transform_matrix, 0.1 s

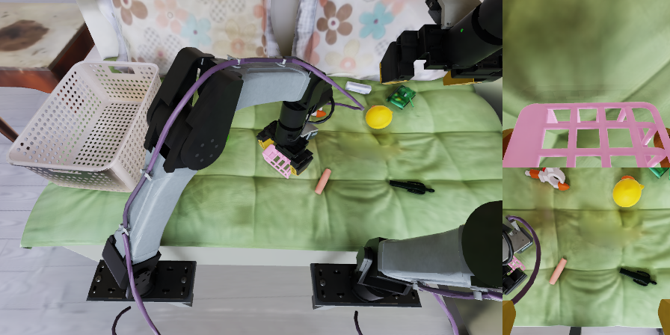R 278 -276 310, 45 0 -89, 0 -100 0, 93. L 297 -70 43, -4 7 -100, -72 -70 -2, 87. Camera -83 1 570, 55 1 -83, 2 -100 0
right matrix: 0.891 -0.004 0.454 0.278 -0.005 -1.000 0.000 -0.276 0.454 -0.002 -0.891 0.310; gripper: 0.093
left matrix: 0.697 -0.716 -0.039 0.297 -0.713 -0.698 0.066 -0.070 -0.074 -0.018 -0.997 0.043; gripper: 0.087

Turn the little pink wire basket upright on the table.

left matrix: 0.691 -0.715 -0.101 0.282 -0.706 -0.699 0.115 -0.057 -0.153 -0.009 -0.988 0.035; gripper: 0.046
